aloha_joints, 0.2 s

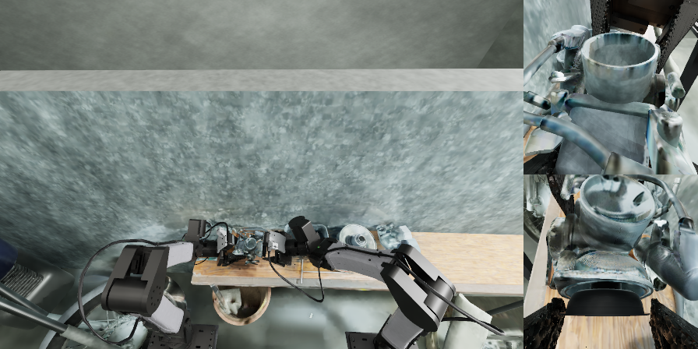R joints 44 99 51 8 -28 -34, 263 53 96, 16 80 -57, 98 -7 18, 64. L joints -2 92 32 0 68 58, 263 143 87, 15 -94 -32, -99 -15 0, 54. Camera -88 40 869, 68 5 -73, 4 -100 -2
[-0.031, 1.600, 0.554, 0.003, 1.187, 1.015, 0.57, 0.769, 1.732, 0.890, 0.143, -0.488, -0.600, 0.68]

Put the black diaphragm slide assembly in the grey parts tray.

[-0.031, 1.600, 0.554, 0.003, 1.187, 1.015, 0.15, 0.772, 1.727, 0.889, 0.132, -0.475, -0.597, 0.59]
